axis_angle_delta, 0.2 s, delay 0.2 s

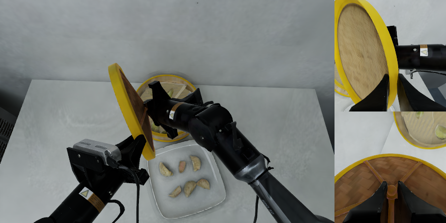R 401 54 282, 49 58 -65, -60 -31 -73, 15. L 283 65 355, 82 -49 -30, -30 -82 49, 11. Camera 149 0 777, 43 1 -90, 2 -100 -1

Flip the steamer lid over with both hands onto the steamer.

right position: -1.0 -2.2 1.4; rotation: -0.95 -0.22 -0.23 6.9; gripper: 0.0
left position: -1.1 -0.9 0.9; rotation: -0.98 -0.08 -0.16 6.1; gripper: 0.0
